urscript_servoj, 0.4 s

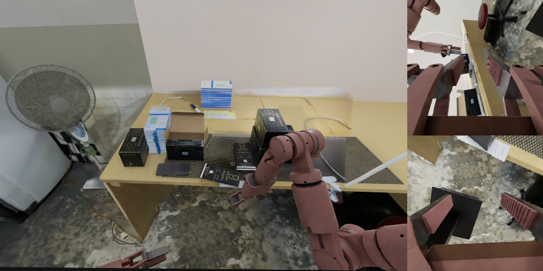R joints -67 113 84 -111 -15 122 -1, 385 -146 90, 16 5 -99, 32 -95 0, 81. L joints -35 -98 112 -112 86 -37 36, 223 131 77, 42 -87 -25, -10 23 -97, 40. Torso joints 140. Base. Camera 58 0 688, 76 1 -65, 1 -100 -1
servoj([-1.1755, 1.9742, 1.4673, -1.9401, -0.2539, 2.1361, -0.0146]) # right
rq_move(0) # right
servoj([-0.6161, -1.7087, 1.9551, -1.9528, 1.4962, -0.6449, 0.6243]) # left
rq_move(130) # left
set_torso([0.140])
set_base([0.000, 0.000, 0.0000])

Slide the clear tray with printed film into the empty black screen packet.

set_base([0.020, 0.004, -0.0016])
